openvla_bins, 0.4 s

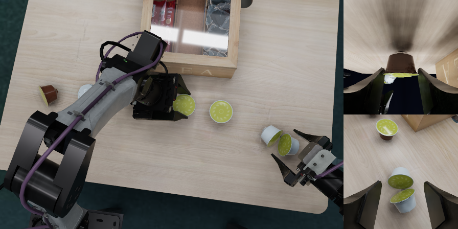R 252 68 872, -66 -61 43, 65 -76 -9, 68. L 25 -22 933, 41 24 88, 14 -97 20, 53. Camera 950, 0 -20 -98

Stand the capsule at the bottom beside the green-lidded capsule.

128 128 128 128 128 128 196 128 128 128 128 128 128 34
